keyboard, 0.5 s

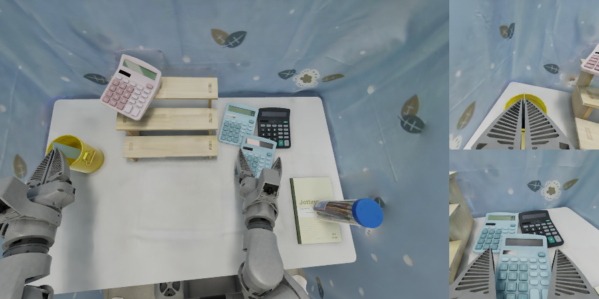R 157 594 150, 17 56 81, 98 0 -21, 117. L -400 515 128, -32 45 83, 94 0 35, 2. Camera 663, 7 96 28, 100 -8 0

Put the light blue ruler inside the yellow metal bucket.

L> f11 x2
